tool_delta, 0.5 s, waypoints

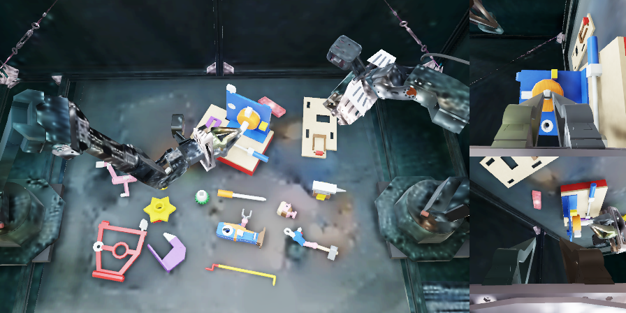R 209 729 507, -48 78 40, -62 1 -79, 32. L 12 861 501, 83 -1 56, 2 100 -1, 9. Camera 961, 1 89 45, 100 -1 0

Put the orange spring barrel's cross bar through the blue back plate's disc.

R500500500500500500500 L494500507500500500491
